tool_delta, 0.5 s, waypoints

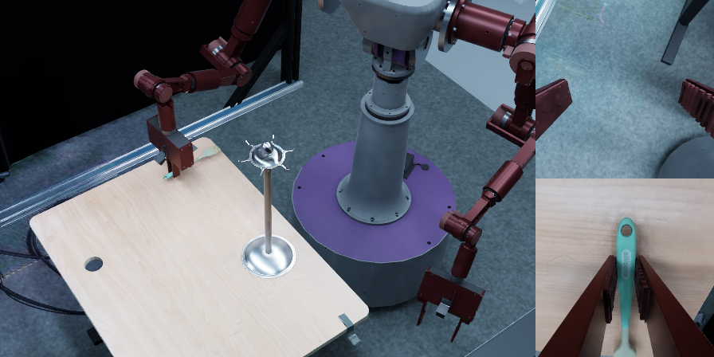R -276 1633 1555, 0 100 -1, -65 1 76, 14. L 469 1837 1145, -25 88 -41, -85 0 52, 92. Base. Camera 1654, 0 73 68, 100 0 0

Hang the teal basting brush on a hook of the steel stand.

R501458435517515474495 L500500500500500500500 B500500500
